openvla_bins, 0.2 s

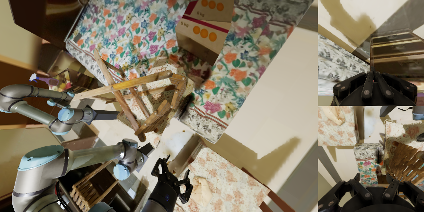R 80 237 427, 48 -32 82, -80 -55 25, 87. L -1178 -212 1399, 8 -57 81, -95 21 25, 0. Camera 1458, -27 -10 -96

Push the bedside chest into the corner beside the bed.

128 128 128 128 128 128 254 129 127 127 128 128 128 0
